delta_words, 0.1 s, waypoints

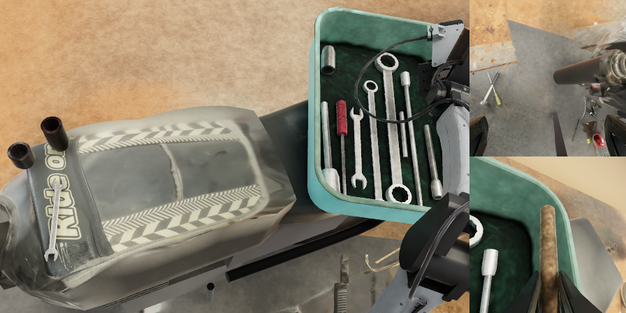R 519 634 570, 44 51 74, 84 -53 -14, 17. L -410 583 118, -13 89 44, 97 2 25, 98. Camera 752, 12 88 46, 99 -13 0

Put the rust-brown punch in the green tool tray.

R left 1 down 57 away 6 tipnear 2 ccw 3 tipleft 1 close 17 L right 0 tipaway 0
